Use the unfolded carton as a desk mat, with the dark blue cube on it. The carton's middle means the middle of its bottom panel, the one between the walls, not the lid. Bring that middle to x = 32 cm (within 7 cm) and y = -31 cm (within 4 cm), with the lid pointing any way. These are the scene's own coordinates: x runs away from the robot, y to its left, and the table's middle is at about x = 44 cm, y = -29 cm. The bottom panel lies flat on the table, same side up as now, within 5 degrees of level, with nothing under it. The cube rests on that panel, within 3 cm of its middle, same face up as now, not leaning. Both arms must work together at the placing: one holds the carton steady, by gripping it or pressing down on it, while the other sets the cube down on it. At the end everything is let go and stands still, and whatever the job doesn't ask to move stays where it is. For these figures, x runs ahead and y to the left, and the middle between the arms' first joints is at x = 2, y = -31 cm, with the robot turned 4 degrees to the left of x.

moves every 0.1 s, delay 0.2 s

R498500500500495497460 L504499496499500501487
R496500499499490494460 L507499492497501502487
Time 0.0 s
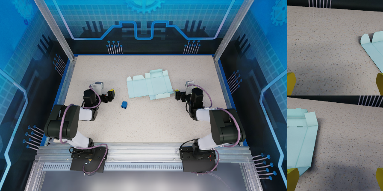C560 R566713384490544589599495514093 L436716386525540588597484479093

R493500499499484491470 L510497487495501503493
R491498499498479488490 L514493484495501504500
R488495500499476487495 L514493482495500504500
R485491502500473487500 L513497481493500505500
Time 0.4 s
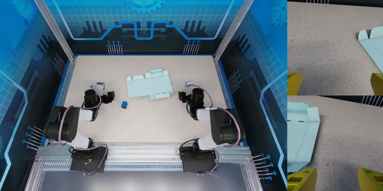C560 R566715384488546588598491519049 L438717385526543587596484479081

R484489501501472487500 L510501480491499505500
R484489500501472487500 L510501480491498506500
R484490499501471486500 L510499481492498505500
R484491498500471487500 L510496482492498505500
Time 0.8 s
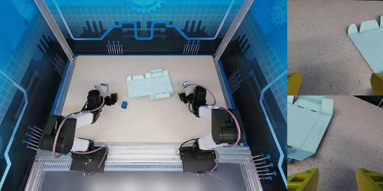C560 R564716383475553581588479541045 L444714378527549583596488476080

R485493497500471487500 L510493484493498505500
R485496496499472487500 L510491486494498505500
R485500494498472487500 L511490487495498504500
R486503493496472487500 L510491486494497504500
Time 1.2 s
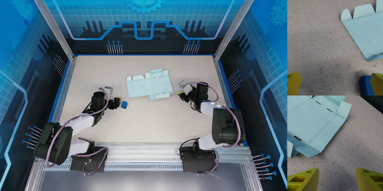C560 R562714384464557574572467561045 L449716371526558577596491474080

R487505492496472487500 L511491486495497504500
R488505492495472487500 L511491487495497504500
R488506490495473488500 L510494487495497504500
R488507490495473488500 L509496487495496504500
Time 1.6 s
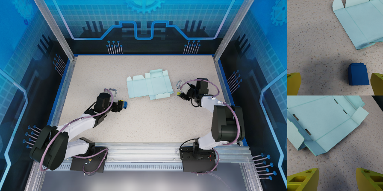C560 R559714384457563565552459575045 L454716366525564573596493473080

R488507488495472488500 L508498488496497504500
R488507489494472488500 L508500490496497504500
R487506488494474490500 L506502493496497504500
R487505487494476491500 L505504496497497503500
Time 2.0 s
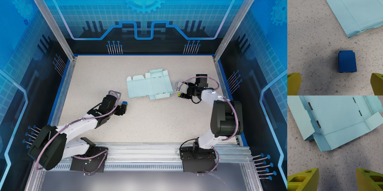C560 R558716384454572553527455585045 L458718361523570568596496472080

R488505486494479493500 L503505497497497503500
R490504488495485496500 L502501500499497502500
R492504489495488496500 L502500500499497502500
R492503490495489496500 L502499500499497502500
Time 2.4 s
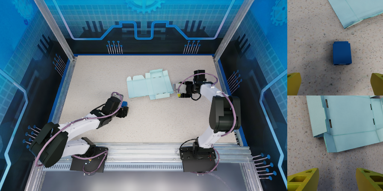C560 R557717383453579540501455589045 L461721357520574564596498471080

R493502493495488496500 L503500500499498502500
R494503493495489495500 L503500500499498502500
R494504492495489495500 L504500501499498502500
R495504491495491496500 L503498502
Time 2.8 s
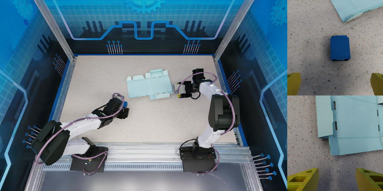C560 R556717383453581535490455589045 L461723356519577561596499472080

R495502492495494498500 L502495503
R497501493496496499500 L501493504502497501500
R497501494496498500500 L501492505502498501500
R496501495496498500500 L501492505
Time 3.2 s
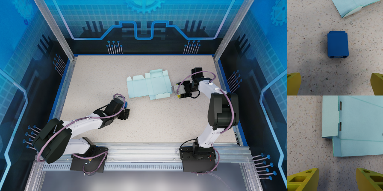C560 R555718382454583532483456588045 L462725355518578560596499472080

R496501495496498500500 L500492505
R497500495496498500500 L500494504
R498501496497499500500 L499497502
R499501497
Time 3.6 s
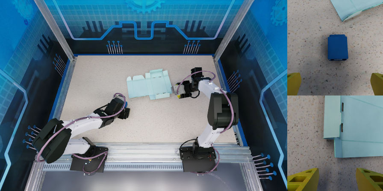C560 R555718381454583530481458589045 L462724356518577561596500473080

R499501498
hold
hold
hold
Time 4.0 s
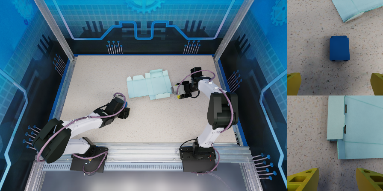C560 R554718380454584527480460590045 L462723356516577561596501473080

hold
R496512509 L506508511
R492524516 L511516522500499500500
R493523516 L511515522
R491521518503501500500 L512511526504500497500
R489517521506502500500 L511508530506500495500
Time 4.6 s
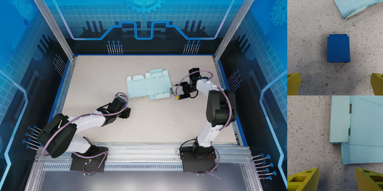C560 R553724381453585523479464591045 L463728357513580558596503473080

R489515520506502501500 L510509529505499495500
R491514517505502501500 L508507524505501495500
R497507514504503501493 L508499517505502495493
R499502511504503500493 L507495513505502495493
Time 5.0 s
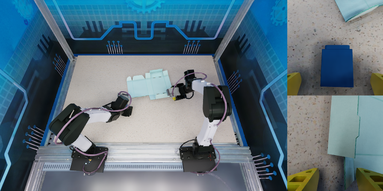C560 R549731383453585522477464590045 L465734363512580558597503476080

R500499509503503500486 L506495510504503496486
R500499508503503500486 L505496508503503497486
R501499507503503500486 L504498507502503497486
R501499507503503500486 L504498506502503497486
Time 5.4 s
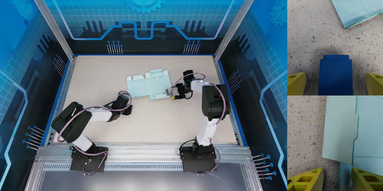C560 R548732385453585523478463590030 L466734365513579560597502476066

R501499506502502500487 L503498505502502498486
R501500503501501500490 L503499503501502499486
R500501500500501500493 L502500501500501499486
R501502497499500500495 L500501500500500500486
